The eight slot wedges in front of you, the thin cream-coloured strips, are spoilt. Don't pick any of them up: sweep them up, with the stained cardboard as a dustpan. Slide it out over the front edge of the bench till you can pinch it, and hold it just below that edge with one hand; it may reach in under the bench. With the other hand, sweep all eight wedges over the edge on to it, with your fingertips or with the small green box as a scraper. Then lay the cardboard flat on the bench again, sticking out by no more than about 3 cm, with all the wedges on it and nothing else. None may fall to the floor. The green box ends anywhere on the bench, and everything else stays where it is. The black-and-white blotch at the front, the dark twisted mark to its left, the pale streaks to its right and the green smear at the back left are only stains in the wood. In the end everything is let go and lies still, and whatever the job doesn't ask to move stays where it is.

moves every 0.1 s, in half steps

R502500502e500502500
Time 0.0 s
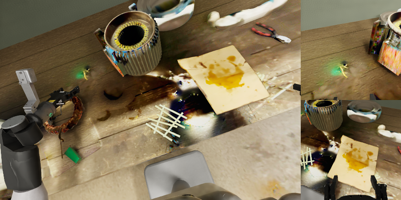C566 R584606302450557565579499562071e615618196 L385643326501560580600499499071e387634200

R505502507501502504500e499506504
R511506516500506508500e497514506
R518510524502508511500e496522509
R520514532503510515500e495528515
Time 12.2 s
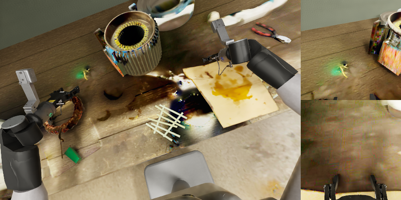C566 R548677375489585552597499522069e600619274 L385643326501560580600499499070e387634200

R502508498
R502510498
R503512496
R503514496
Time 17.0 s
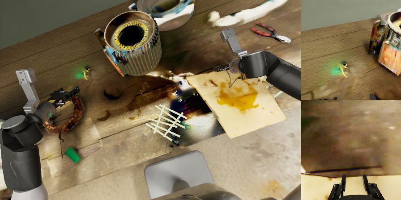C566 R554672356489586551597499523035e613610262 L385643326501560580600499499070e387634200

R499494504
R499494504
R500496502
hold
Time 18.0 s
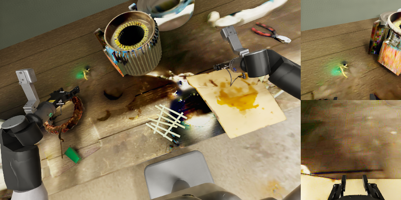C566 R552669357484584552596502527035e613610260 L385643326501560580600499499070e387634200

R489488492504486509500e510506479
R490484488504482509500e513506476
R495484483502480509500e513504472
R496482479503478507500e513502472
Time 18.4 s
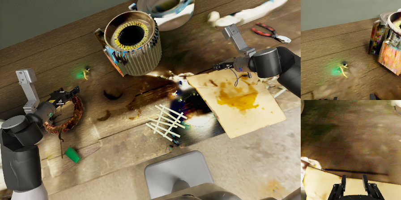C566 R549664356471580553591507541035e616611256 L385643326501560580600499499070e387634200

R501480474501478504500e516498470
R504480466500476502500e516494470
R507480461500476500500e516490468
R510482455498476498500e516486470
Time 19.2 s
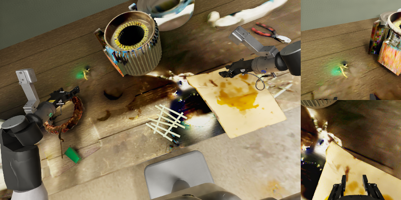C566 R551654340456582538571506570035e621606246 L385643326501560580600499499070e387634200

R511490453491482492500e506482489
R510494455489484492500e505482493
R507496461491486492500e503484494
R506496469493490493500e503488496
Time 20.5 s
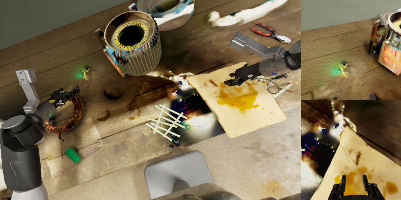C566 R552652329456586524561510578035e622604243 L385643326501560580600499499070e387634200

R483534458481506527500e502546470
R484548436472510540500e501562449
R492550423467516547500e498570426
R510548414464524552500e494570401
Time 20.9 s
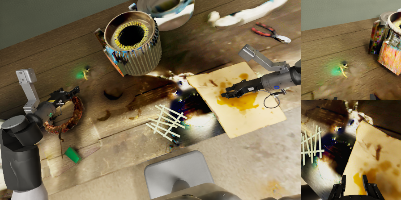C566 R550660316434574512559542569035e621614232 L385643326501560580600499499070e387634200

R531540410463530554500e488558380
R558534409466538553500e479540360
R580526409469546545500e471516350
R599516407475548538500e463492349
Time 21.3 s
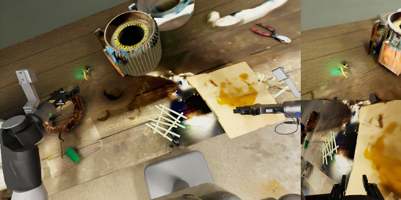C566 R561664298415549518552574542035e617621206 L385643326501560580600499499070e387634200

R609506407478548529500e457472358
R610498413482546519500e456458376
R598490425488540510500e458452399
R577488439493530505500e465458426
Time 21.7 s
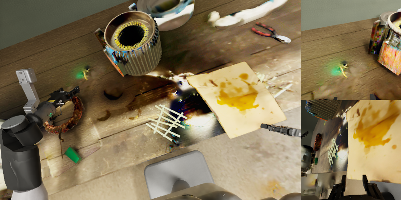C566 R580663282417541538550584519035e610615184 L385643326501560580600499499070e387634200

R548492460495518503500e478472457
R521498484498508502500e491486482
R507498497
hold
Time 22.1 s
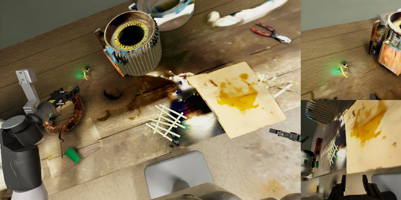C566 R584662278419541542550585515035e607612179 L385643326501560580600499499070e387634200

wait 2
R498504498502506502500e492502490
R491514494505518515500e471512470
R478528488508536532500e443524449
R476538489512556543500e415534433
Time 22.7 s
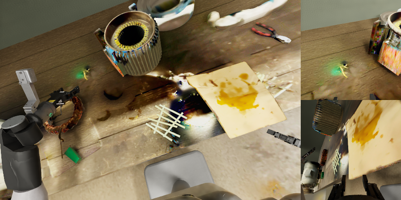C566 R582665277423526559540591511035e599615173 L385643326501560580600499499070e387634200

R477542492511570551500e395536429
R480546496506576554500e385536438
R486548497501572551500e389532453
R488542498498560542500e404524468
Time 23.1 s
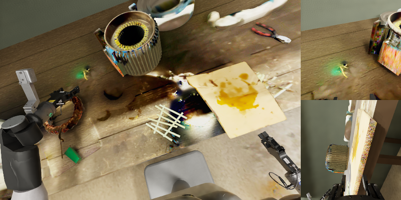C566 R580675276458503591510600502035e580621162 L385643326501560580600499499070e387634200

R490528498499538526500e438514482
R492512499500516512500e473506493
R496502501
hold
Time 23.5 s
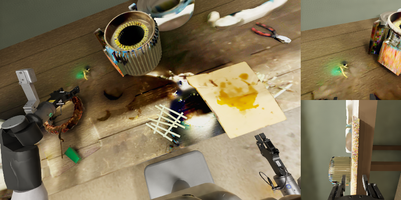C566 R579677276469500595501600500035e573622160 L385643326501560580600499499070e387634200

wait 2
R495502513
R492506523
R491504525e534502513
R491500527e542498514
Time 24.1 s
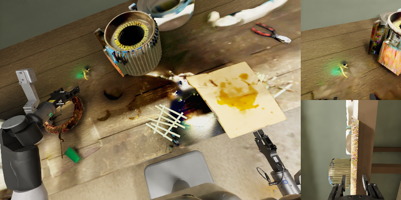C566 R578678280470499596501600501035e575624161 L385643326501560580600499499070e387634200

R485502526
R488500520
R490498521
R492498523e526502513
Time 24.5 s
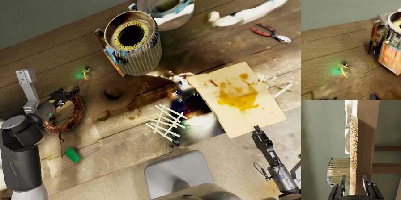C566 R577679284470500595501600500035e579625163 L385643326501560580600499499070e387634200

R492496521e530498514
R490500508500496500465
R496502501500498500465
R500502500500498500477
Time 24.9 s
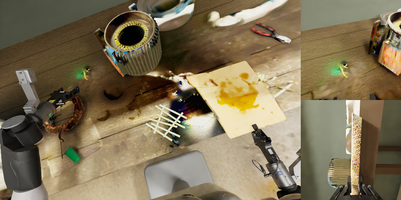C566 R576678286469499595501600501013e582624165 L385643326501560580600499499070e387634200

R500504500498498500488
R500504498498500500488
R500504498498500500488
R500492498
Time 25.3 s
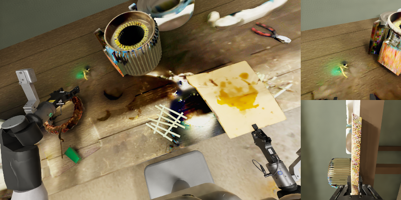C566 R576678286469500595501600501013e582624164 L385643326501560580600499499070e387634200

R500480498
R500468498
R500464500
R500466500
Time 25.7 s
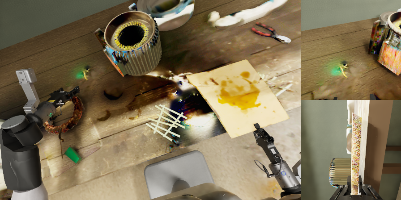C566 R576673286469501595501600500013e582621163 L385643326501560580600499499070e387634200

R500466502
R500464502
R498468500
R498482500
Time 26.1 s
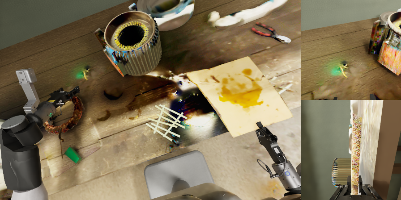C566 R576668286469501595501600500013e582617161 L385643326501560580600499499070e387634200

R500492500
R500494500
R500494500
R500494502
R500494502
R500496502
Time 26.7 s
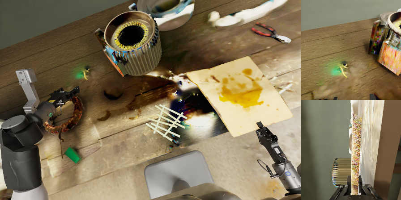C566 R576667286469500595501600500013e582617161 L385643326501560580600499499070e387634200

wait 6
R514502490e498496498
R555510466498504498490e493488493
R615520428497512493490e486478487
R665516391496518491490e481468482
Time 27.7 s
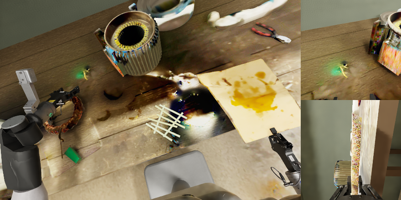C566 R590667277472499596502600502013e580614160 L385643326501560580600499499070e387634200

R696496358493526493490e479460480
R708464335495532493490e475456479
R698432323500534492490e477456481
R670412332501534492490e478462486
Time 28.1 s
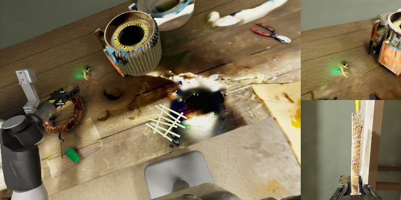C566 R628657246492498600505600502013e576607156 L385643326501560580600499499070e387634200

R630414360503528493490e482468488
R578440409503518494490e489480494
R532480459498508498490e494490497
R506498489
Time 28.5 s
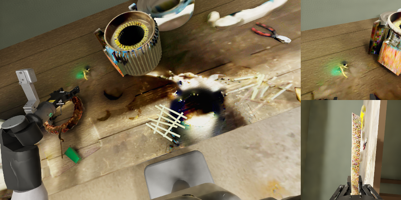C566 R641647231502496600508600504013e574604155 L385643326501560580600499499070e387634200

R501502496
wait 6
R507512495502506500490e498508500
R519542483508520501490e497526504
R531584467514536503490e495550507
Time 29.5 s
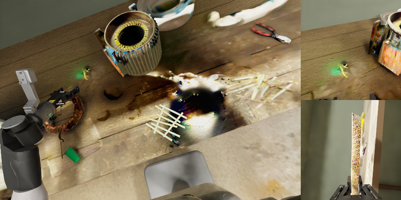C566 R645652228512493599509599506013e573607156 L385643326501560580600499499070e387634200

R531630453513548507490e492570513
R520660447508554510490e490580519
R502676447500552510490e488582522
R484672454494546511490e489574524
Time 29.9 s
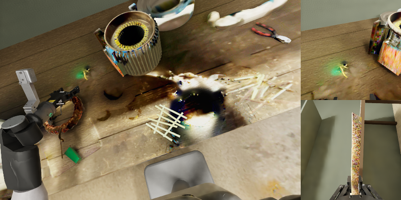C566 R649682216548491587508600506013e571620159 L385643326501560580600499499070e387634200

R474644467492534509490e490560522
R474592485493518507490e493540517
R488538498497508504490e497516507
R498510500
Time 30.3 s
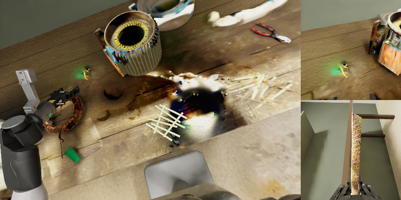C566 R645697213558496581504600501013e570627161 L385643326501560580600499499070e387634200

hold
hold
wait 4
R494500519500494500490e508500501
R477504567500478500490e525498507
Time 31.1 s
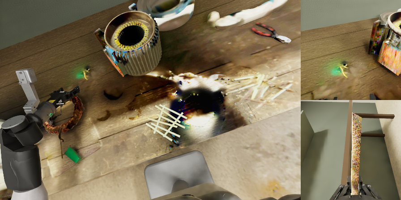C566 R644698216556497583504600501013e572627162 L385643326501560580600499499070e387634200

R449506633500456502490e552496516
R409506680497436504490e574490526
R363504700495420505490e591484535
R314500689495410505490e603480550
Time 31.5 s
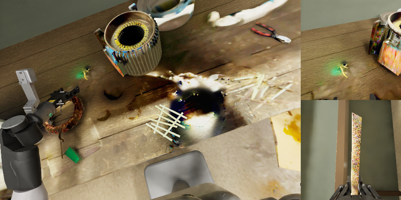C566 R623700250513500599502600499013e586625168 L385643326501560580600499499070e387634200

R271494657495402503490e608476563
R245490603493398503490e606470575
R240486541493398503490e600466586
R253480482493402503490e589464590
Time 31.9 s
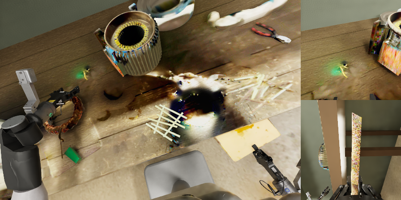C566 R573698268445504583502600496013e606620183 L385643326501560580600499499070e387634200

R282476437493410503490e574464591
R323470412493422503490e561464587
R365470404493436503490e545468576
R408474416495452503490e530476558
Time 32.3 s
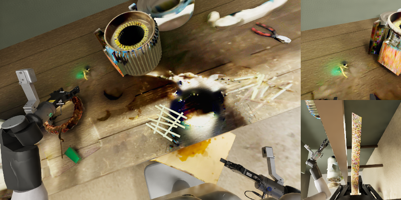C566 R540693252411506546503600494013e617614198 L385643326501560580600499499070e387634200

R450484444498472502490e516486536
R480492476498488500490e507494516
R493498493
hold
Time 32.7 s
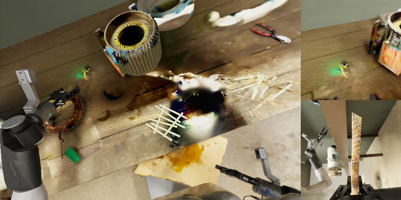C566 R536691247408506538504600493013e619612202 L385643326501560580600499499070e387634199

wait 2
L498500500e498498498
L490498498504500503500e496496491
L480494498507500503500e493492480
L469492494509502508500e489486471
L461488491510502510500e486478465
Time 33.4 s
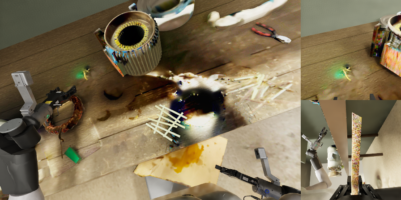C566 R536691247408506538504600493013e619612202 L381641326501555583600503497070e385631196

L457484488514504515500e483472458
L460482486515510519500e482466454
L467480482512516525500e483458452
L476480477511522529500e483450452
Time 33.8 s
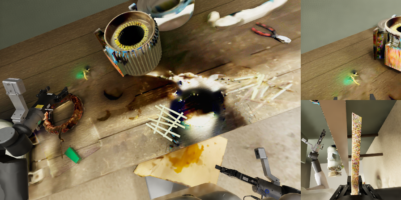C566 R536691247408506538504600493013e619612202 L375635324502545589598518489070e382624187

L491482474508530532500e482442454
L506494469503536537500e483436458
L523502462499542540500e485430463
L539518452492550543500e487424469
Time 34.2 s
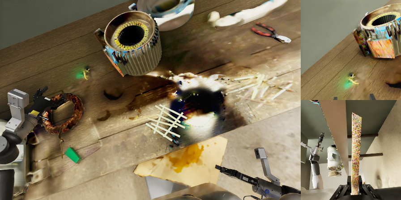C566 R536691247408506538504600493013e619612202 L379633318516545588582543463070e379611179

L549534444487556546500e490420478
L554550431479560547500e492420488
L554566417473564546500e494420497
L548574405469568545500e495420507
